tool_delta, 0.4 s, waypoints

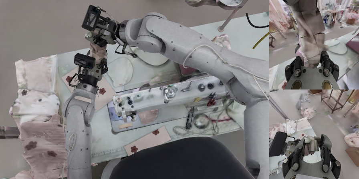R -156 720 356, -86 46 24, 27 0 96, 47. L -134 826 322, 27 10 96, 96 0 -27, 31. Camera 1006, 0 98 20, 100 0 0

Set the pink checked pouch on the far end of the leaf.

R495499500500498499533 L502499500500501500469
